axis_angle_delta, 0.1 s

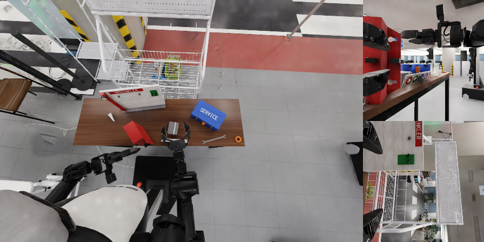R 406 -207 246, 98 20 1, 20 -98 0, 98. L 246 13 141, 39 -92 1, 0 -1 -100, 37. Camera 240 -253 854, 26 0 -97, 2 -100 0

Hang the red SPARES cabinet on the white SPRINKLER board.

left position: 0.2 -0.2 -0.1; rotation: 0.18 0.66 0.73 0.1; gripper: 3.6
